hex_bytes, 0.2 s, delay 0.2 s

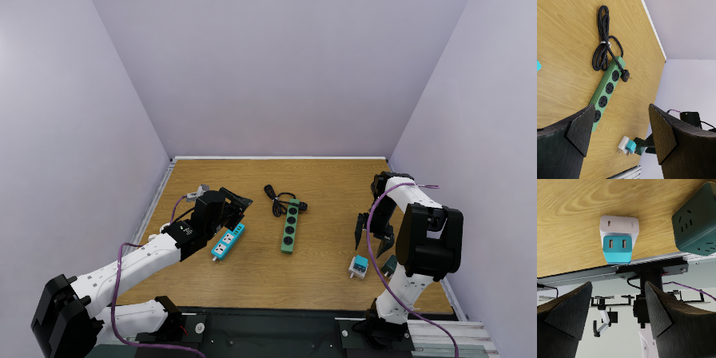R 306 726 337, -15 94 -30, 90 0 -44, 63. L -101 626 443, 29 47 84, 50 -82 28, 64. Camera 828, -2 74 67, 100 3 0

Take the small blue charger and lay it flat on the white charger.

8047FD8037FE7F780138C8008008008008008003A8
